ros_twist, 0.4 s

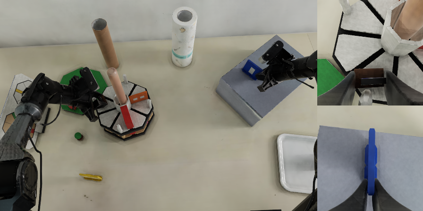R 468 -332 141, 37 32 -87, 67 -75 1, 6. L 414 214 125, 24 -48 -84, -90 -43 -1, 34. Camera 70 22 865, 39 0 -92, -5 -100 -2

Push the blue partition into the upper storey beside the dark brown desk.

right_twist: {linear: {x: 0.000, y: 0.000, z: 0.000}, angular: {x: 0.00, y: 0.00, z: -0.01}}
right_gripper: {position: 0.000}
left_twist: {linear: {x: 0.004, y: 0.003, z: 0.002}, angular: {x: 0.00, y: 0.00, z: 0.00}}
left_gripper: {position: 0.000}
